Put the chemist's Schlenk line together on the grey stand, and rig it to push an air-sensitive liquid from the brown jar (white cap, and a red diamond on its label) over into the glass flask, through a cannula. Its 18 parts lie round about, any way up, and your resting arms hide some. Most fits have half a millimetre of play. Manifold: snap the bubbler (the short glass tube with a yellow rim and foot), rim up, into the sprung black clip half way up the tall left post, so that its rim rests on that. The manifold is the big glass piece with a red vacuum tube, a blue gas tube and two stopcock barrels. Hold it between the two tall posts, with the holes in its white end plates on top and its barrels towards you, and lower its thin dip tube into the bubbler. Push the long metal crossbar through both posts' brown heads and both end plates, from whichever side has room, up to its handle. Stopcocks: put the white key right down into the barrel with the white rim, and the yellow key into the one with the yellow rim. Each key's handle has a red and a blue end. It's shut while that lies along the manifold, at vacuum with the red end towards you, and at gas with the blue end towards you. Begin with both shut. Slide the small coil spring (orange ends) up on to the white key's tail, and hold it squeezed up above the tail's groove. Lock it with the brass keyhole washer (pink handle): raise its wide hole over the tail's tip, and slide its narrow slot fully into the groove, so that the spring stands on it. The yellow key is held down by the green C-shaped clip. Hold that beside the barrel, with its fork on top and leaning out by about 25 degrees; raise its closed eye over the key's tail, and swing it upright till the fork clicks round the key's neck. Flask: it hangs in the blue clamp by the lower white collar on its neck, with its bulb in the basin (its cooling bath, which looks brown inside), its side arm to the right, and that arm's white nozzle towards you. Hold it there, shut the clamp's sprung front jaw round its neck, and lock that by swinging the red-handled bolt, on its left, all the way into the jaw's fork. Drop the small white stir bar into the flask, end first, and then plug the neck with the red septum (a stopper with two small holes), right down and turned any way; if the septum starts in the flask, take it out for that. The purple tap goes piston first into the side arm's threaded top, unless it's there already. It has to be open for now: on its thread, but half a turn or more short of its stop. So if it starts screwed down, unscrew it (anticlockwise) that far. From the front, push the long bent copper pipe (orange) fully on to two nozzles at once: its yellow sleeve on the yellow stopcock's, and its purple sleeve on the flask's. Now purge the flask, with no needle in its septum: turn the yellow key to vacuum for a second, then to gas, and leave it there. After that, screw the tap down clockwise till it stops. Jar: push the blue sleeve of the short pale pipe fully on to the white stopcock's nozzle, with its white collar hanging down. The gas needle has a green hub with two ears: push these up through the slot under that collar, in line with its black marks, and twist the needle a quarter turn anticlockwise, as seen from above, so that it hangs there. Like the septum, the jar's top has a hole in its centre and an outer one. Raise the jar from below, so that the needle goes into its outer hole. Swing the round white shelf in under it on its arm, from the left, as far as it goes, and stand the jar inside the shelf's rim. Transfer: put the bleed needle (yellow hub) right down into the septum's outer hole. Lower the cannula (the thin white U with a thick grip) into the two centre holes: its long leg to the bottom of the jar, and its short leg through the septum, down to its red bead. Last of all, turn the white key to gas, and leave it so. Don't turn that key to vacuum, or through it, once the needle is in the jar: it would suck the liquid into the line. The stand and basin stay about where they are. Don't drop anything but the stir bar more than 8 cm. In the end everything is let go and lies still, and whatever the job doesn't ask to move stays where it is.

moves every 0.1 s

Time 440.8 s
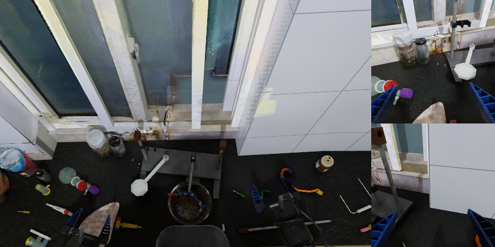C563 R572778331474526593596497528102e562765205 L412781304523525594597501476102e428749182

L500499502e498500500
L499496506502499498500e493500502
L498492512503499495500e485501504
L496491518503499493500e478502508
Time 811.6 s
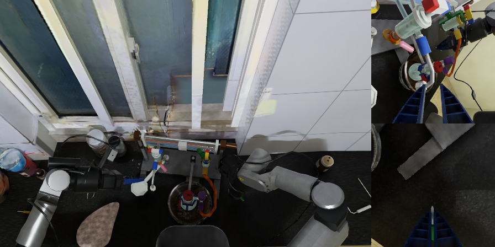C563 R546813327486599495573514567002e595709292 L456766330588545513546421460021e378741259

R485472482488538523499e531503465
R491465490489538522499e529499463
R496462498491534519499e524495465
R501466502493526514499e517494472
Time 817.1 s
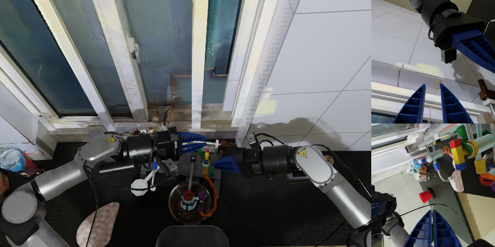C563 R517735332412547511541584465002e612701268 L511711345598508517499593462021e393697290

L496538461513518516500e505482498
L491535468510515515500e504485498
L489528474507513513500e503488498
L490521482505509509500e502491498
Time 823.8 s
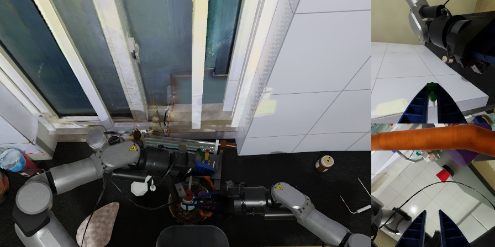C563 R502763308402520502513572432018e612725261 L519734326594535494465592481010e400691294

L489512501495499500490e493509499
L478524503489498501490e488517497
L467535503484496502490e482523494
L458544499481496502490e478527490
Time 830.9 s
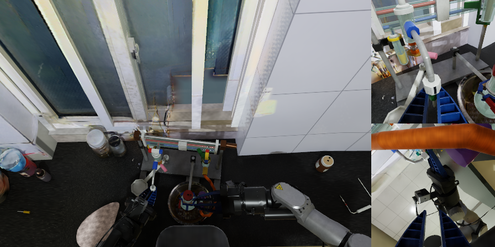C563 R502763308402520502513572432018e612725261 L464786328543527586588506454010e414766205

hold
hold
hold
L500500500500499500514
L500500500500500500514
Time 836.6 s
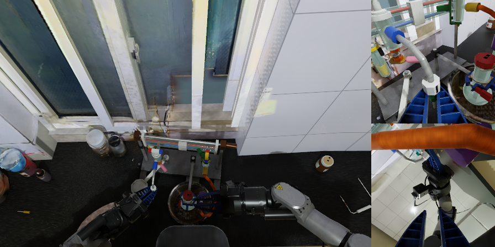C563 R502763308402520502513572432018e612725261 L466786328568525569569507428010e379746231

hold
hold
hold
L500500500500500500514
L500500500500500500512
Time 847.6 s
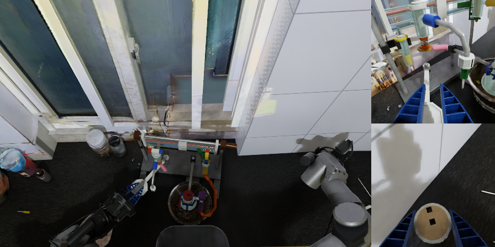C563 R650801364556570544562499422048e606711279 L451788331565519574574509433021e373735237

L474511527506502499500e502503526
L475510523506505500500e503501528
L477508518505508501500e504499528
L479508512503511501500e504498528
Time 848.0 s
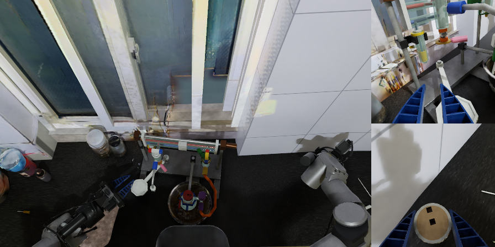C563 R650801364556570544562499422048e606711279 L439793339572512569567513427021e374735249

L480508507501513502500e505496527
L481508503498513504500e504495524
L481507501497511505500e504493520
L482506500497509505500e503494517
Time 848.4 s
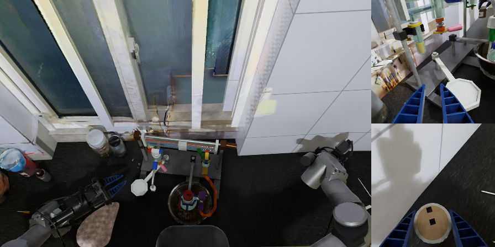C563 R650801364556570544562499422048e606711279 L432796339582517555553513416021e375733258

L486505499496508504500e503495513
L491502500497505503500e502497508
L497501501e501499503
hold
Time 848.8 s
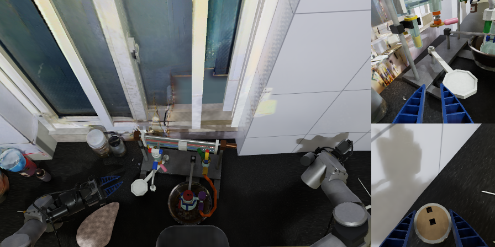C563 R650801364556570544562499422048e606711279 L429797339584522549548512413021e376732262

hold
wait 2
L502507501498502501500e504503506
L506523501491508505500e513509522
L509533503486513509500e522511534
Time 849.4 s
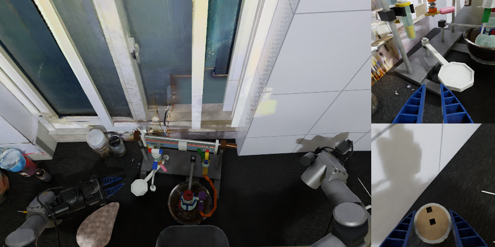C563 R650801364556570544562499422048e606711279 L429802338586528543543506410021e378734265

L506524506489511509500e520508531
L503509505496505504500e510503515
L501502502
hold
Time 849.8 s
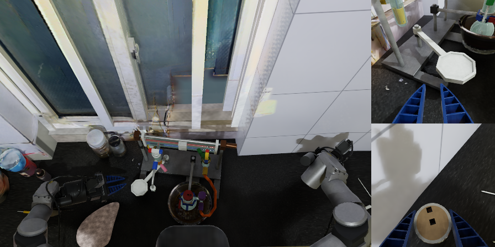C563 R650801364556570544562499422048e606711279 L430808340587538531534500406021e383736273

hold
hold
R497501500500498501490e501499498
R489504502499492501490e503498495
R477509502497484501490e505496491
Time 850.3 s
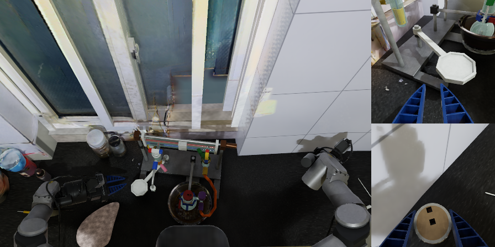C563 R647801365551571548569499428048e607710277 L431808340587537531534500406021e383736273

R464514499495476501490e507494487
R451516495494470501490e509492482
R437517488494465502490e510490479
R422515480495460504490e510487476
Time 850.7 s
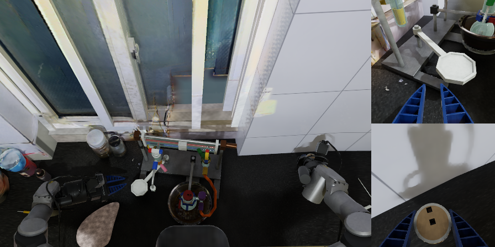C563 R625806363524575562595496468048e611706270 L431808340587537531534500406021e383736273

R409511469496457505490e509485474
R400505456497456507490e508483474
R392496444499455509490e506481474
R390486434502455510490e504480474
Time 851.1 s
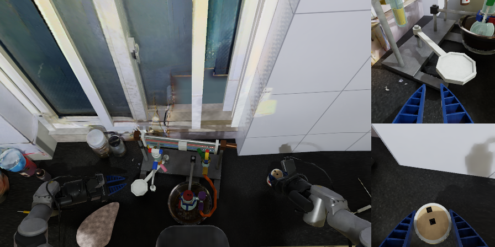C563 R583805343475575561594504534048e614699260 L431808340587537531534500406021e383736273

R390478424503457512490e502480475
R396467420504460514490e500479478
R405459419506464514490e499480480
R418456422507469514490e498481482
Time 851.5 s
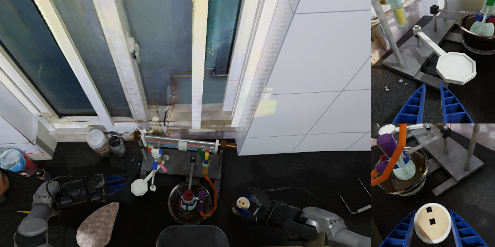C563 R543791310432562539558512581048e615691251 L431808340587537531534500406021e383736273

R431455430505474515490e497484486
R447460441504479513490e497487489
R462468456504485510490e497490492
R478480473502492506490e498494495
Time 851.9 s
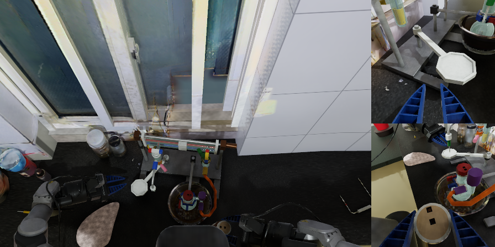C563 R525776289415548521531513594048e614686247 L431808340587537531534500406021e383736273

R491492488500497503490e499498498
R496498496
R497499498
R498499498
R498499498
R498499498
R498499499
R498499499
hold
R496501500e501503502
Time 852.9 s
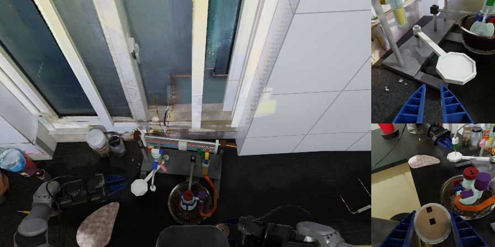C563 R523775287414547520530514594048e614687247 L431808340587537531534500406021e383736273

R488505504499499501490e503512509
R476509508e505524519
R465512511499497501490e504534529
R453511510498495502490e501541539
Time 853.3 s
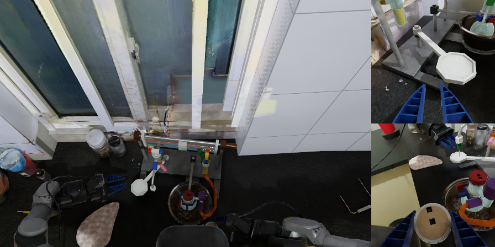C563 R512779289413547516527517595048e614697256 L431808340587537531534500406021e383736273

R445509510499495502490e494544546
R441507507499495501490e486544551
R438504501499494501490e479541552
R439501496500493501490e472536551
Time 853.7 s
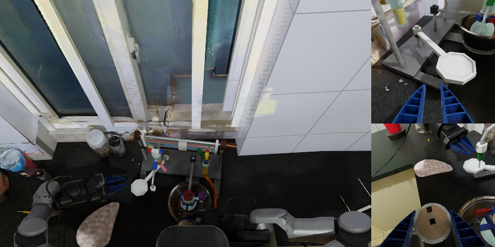C563 R488783290412546509521520596048e608714275 L431808340587537531534500406021e383736273

R445497495501494500490e468528546
R454497493501495499490e469521538
R465496492501496500490e474515528
R479496495e483508516
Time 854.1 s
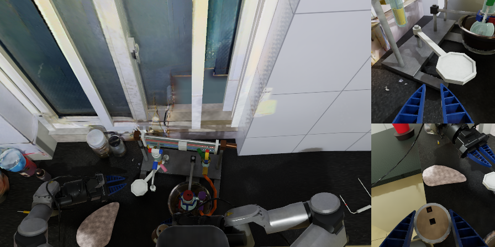C563 R472782286412547504515520597048e597722289 L431808340587537531534500406021e383736273

R493499499e493502506
hold
hold
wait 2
R497506506500501497490e493499507
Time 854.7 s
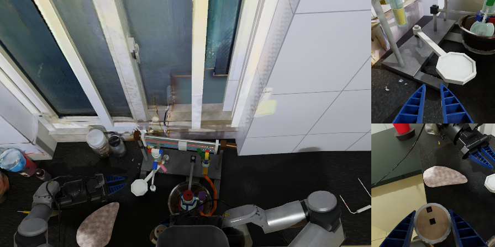C563 R471782286412547504515519597048e595722290 L431808340587537531534500406021e383736273

R491519520500504492490e478499521
R484531535501507487490e459498534
R481536545504509482490e444493540
R481532547507510481490e437488537
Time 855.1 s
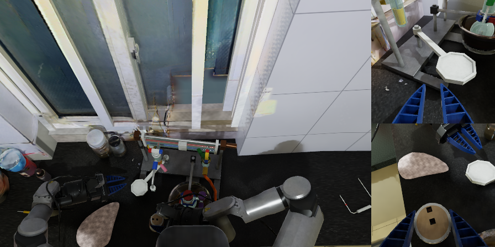C563 R464795301425564516531512594048e578721302 L431808340587537531534500406021e383736273

R485523541508509484490e442486528
R491512527507506490490e461489515
R496504513504502496490e484495506
R499501504
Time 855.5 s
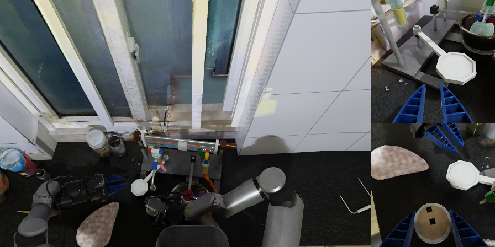C563 R461800310435571526538501592048e563717308 L431808340587537531534500406021e383736273

hold
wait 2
R501503507
R503506513
R505507517
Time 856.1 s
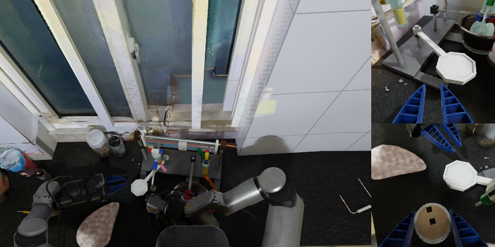C563 R461801313435571526538501593048e564717308 L431808340587537531534500406021e383736273

R505506518
R504504517
R505502518500501501490e507502498
R505501517e508502498
